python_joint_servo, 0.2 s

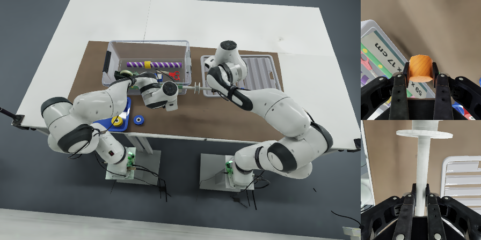R joints 20 -23 10 -130 4 108 -64, 367 -167 251, -1 0 -100, 100 7 -1, 17. L joints -46 -20 -8 -147 23 135 52, 338 106 130, 34 11 -93, -85 47 -25, 37. Camera -240 -4 1171, 39 2 -92, 7 -100 1
right.servo_j([0.355, -0.408, 0.172, -2.263, 0.077, 1.883, -1.117])
right.gripper.move(0.017)
left.servo_j([-0.798, -0.351, -0.136, -2.572, 0.401, 2.355, 0.904])
left.gripper.move(0.037)

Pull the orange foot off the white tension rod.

right.gripper.move(0.000)
left.servo_j([-0.780, -0.151, -0.262, -2.450, 0.619, 2.161, 0.822])
left.gripper.move(0.000)
